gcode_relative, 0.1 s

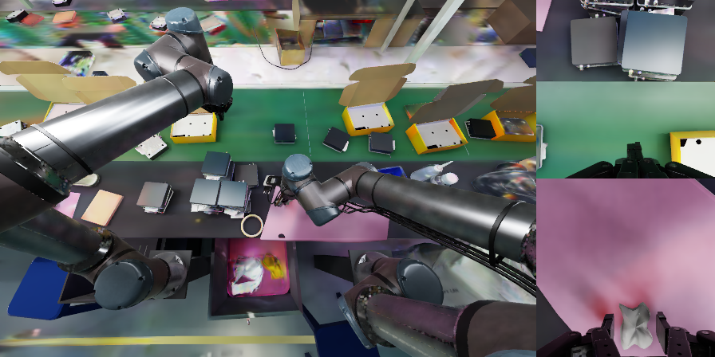R 283 -75 25, 0 0 -100, -64 77 0, 45. L 571 191 199, -4 -5 -100, 1 100 -5, 0. Camera 82 4 753, 37 0 -93, 0 -100 0

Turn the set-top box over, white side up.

T1 G91 G1 X15.7 Y-3.2 Z8.3 A0.5 B1.1 C-1.1 S45.8
T2 G91 G1 X7.0 Y-11.4 Z-7.5 A-1.2 B0.9 C-0.4 S0.0
